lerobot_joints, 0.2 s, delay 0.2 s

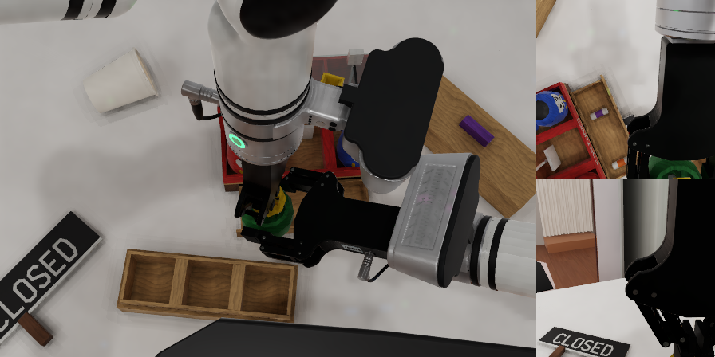R joints 9 84 45 112 -105 20 -39, 291 5 195, 38 81 -44, 91 -42 0, 52. L joints -112 -80 -12 -76 56 -66 42, 293 6 233, 0 0 -100, -91 42 0, 5. Camera 105 21 764, 36 -3 -93, -8 -100 0
{"right_j1.pos": 9.0, "right_j2.pos": 84.5, "right_j3.pos": 45.4, "right_j4.pos": 112.3, "right_j5.pos": -105.3, "right_j6.pos": 19.6, "right_j7.pos": -39.0, "right_grip.pos": 81, "left_j1.pos": -112.4, "left_j2.pos": -79.7, "left_j3.pos": -12.0, "left_j4.pos": -76.3, "left_j5.pos": 56.4, "left_j6.pos": -66.3, "left_j7.pos": 42.5, "left_grip.pos": 8}

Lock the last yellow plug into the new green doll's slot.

{"right_j1.pos": 9.0, "right_j2.pos": 84.4, "right_j3.pos": 45.3, "right_j4.pos": 112.3, "right_j5.pos": -105.3, "right_j6.pos": 19.6, "right_j7.pos": -39.0, "right_grip.pos": 17, "left_j1.pos": -111.8, "left_j2.pos": -80.9, "left_j3.pos": -11.0, "left_j4.pos": -76.6, "left_j5.pos": 57.5, "left_j6.pos": -64.9, "left_j7.pos": 41.7, "left_grip.pos": 0}
